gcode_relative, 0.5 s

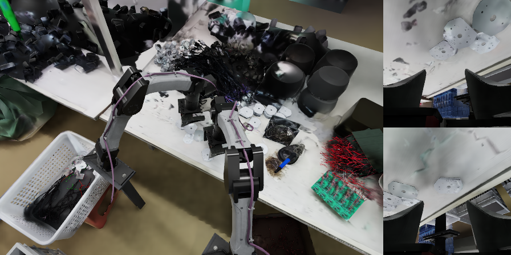R 300 5 55, -2 -1 -100, -66 -75 2, 82. L 350 186 61, -3 5 -100, -70 -72 -1, 74. Camera -92 -187 908, 43 31 -85, 59 -81 0

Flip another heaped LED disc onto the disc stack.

T1 G91 G1 X-19.8 Y-38.6 Z37.7 A-1.5 B-1.9 C6.0 S86.7
T2 G91 G1 X1.3 Y-18.1 Z6.2 A0.1 B-0.1 C-4.1 S73.6
